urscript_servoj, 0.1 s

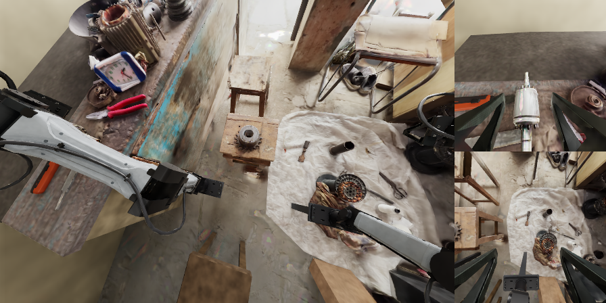R joints -13 77 98 -84 -5 -12, 276 -358 313, 46 -1 -89, 1 -100 1, 98. L joints 75 79 109 -60 -7 -6, 74 665 438, 10 86 -50, 99 -11 2, 73. Camera 19 104 683, 26 17 -95, 23 -97 -11
servoj([-0.2203, 1.3470, 1.7174, -1.4653, -0.0910, -0.2103]) # right
rq_move(0) # right
servoj([1.3098, 1.3812, 1.9103, -1.0557, -0.1246, -0.0993]) # left
rq_move(66) # left

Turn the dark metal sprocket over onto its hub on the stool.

servoj([1.2486, 1.3944, 2.0078, -1.3572, -0.0971, -0.0880]) # left
